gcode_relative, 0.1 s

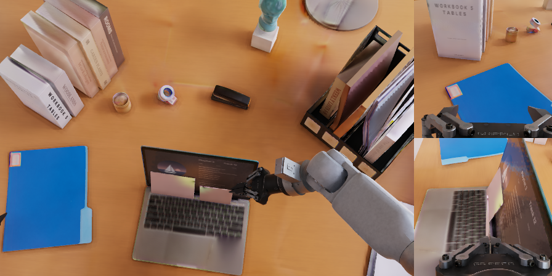R 380 -167 137, 1 70 -71, 100 -6 -5, 2. L 291 452 152, 73 -32 -60, -38 -92 3, 102. Camera 58 -128 1302, 37 3 -93, 8 -100 0

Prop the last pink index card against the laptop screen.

T1 G91 G1 X0.3 Y-0.1 Z-1.8 A0.0 B0.0 C0.0 S0.0
